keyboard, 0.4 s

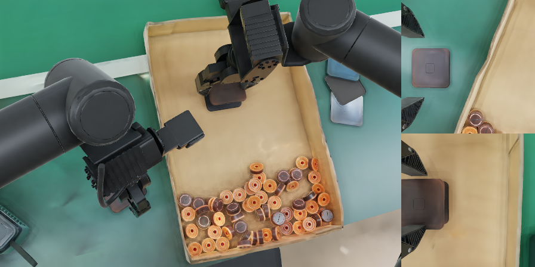R 203 821 293, 0 100 1, 98 0 21, 74. L 9 810 97, 0 100 -1, 56 -1 -83, 88. Camera 859, 18 96 23, 98 -18 0

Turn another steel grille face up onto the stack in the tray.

R> f19 l1 x11
